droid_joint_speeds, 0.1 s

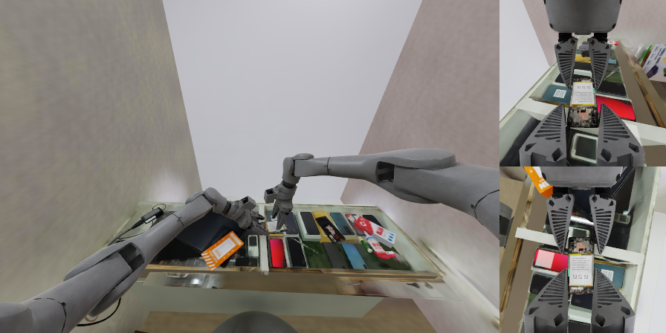R joints 33 -33 -105 -80 20 -32 61, 551 -109 39, -2 14 -99, 98 18 0, 62. L joints 21 30 42 -84 -7 26 -56, 540 -48 26, 14 -73 -67, -98 -18 0, 83. Base. Camera 47 26 662, 87 0 -50, 0 -100 0

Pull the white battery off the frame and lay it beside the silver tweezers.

[0.00, 0.00, 0.00, 0.00, 0.00, 0.00, 0.00, 0.48, 0.00, -0.01, 0.00, 0.03, 0.00, -0.02, 0.00, 0.29, 0.000, 0.000, 0.00]
